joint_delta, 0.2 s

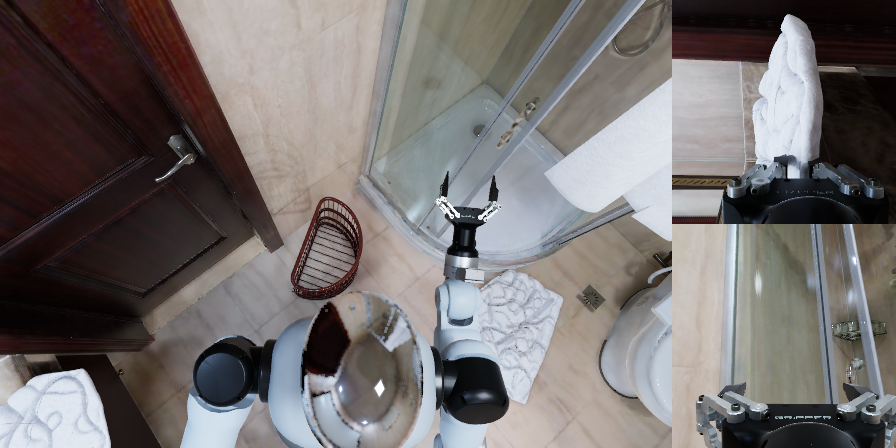R joints -91 82 37 137 12 5 5, 439 -264 1135, 94 -4 34, -3 -100 -4, 103. L joints 137 -78 -42 -69 8 -13 -75, -283 650 792, 32 95 -6, 0 -7 -100, 19. Camera 43 35 1954, 30 0 -95, 5 -100 1

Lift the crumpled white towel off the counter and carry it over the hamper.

R500500500500500500500494 L514504493491494496505494
